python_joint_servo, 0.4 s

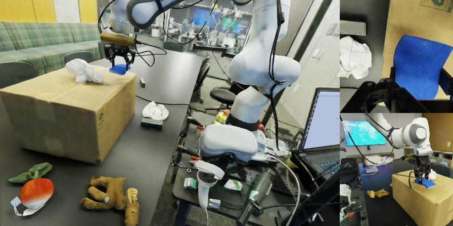R joints -64 26 65 -114 -37 125 92, 608 -63 321, 8 -13 -99, 95 30 3, 62. Camera 179 664 566, 17 -86 -49, -95 -28 15
arm.servo_j([-1.111, 0.459, 1.129, -1.990, -0.639, 2.187, 1.602])
arm.gripper.move(0.062)

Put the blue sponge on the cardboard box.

arm.servo_j([-1.032, 0.538, 1.058, -1.943, -0.695, 2.157, 1.653])
arm.gripper.move(0.022)
